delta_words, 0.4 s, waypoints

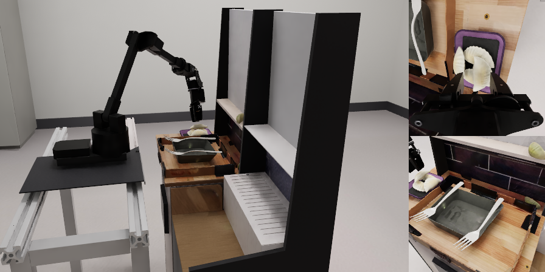R -28 386 1300, 12 93 -36, -27 38 89, 37. Camera 451, 0 33 94, 100 0 0

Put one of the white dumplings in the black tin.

R left 1 away 13 tipnear 2 ccw 1 tipright 1 open 1
